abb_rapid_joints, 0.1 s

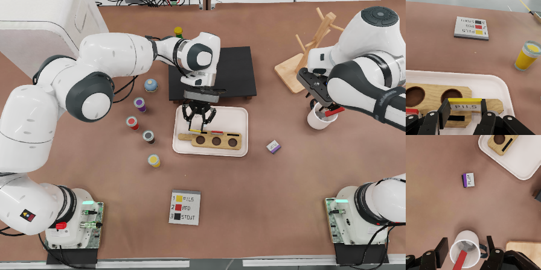R joints 15 -32 16 -151 9 118 -100, 308 -336 263, 0 0 -100, 82 58 0, 58. L joints -32 54 -18 -77 -11 88 138, 300 66 61, -73 19 -66, 11 98 16, 45. Camera -96 26 1037, 35 1 -94, -1 -100 -2
T_ROB_R: MoveAbsJ [14.6,-32.3,15.7,-150.9,9.4,118.5,-99.9], vmax, fine, tool0;
T_ROB_R: g_MoveTo 57.6;
T_ROB_L: MoveAbsJ [-32.2,54.3,-18.4,-77.0,-10.8,87.6,137.7], vmax, fine, tool0;
T_ROB_L: g_MoveTo 44.9;

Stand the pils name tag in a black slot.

T_ROB_R: g_MoveTo 57.8;
T_ROB_L: MoveAbsJ [-32.0,57.1,-18.7,-73.0,-11.8,87.4,138.0], vmax, fine, tool0;
T_ROB_L: g_MoveTo 4.4;
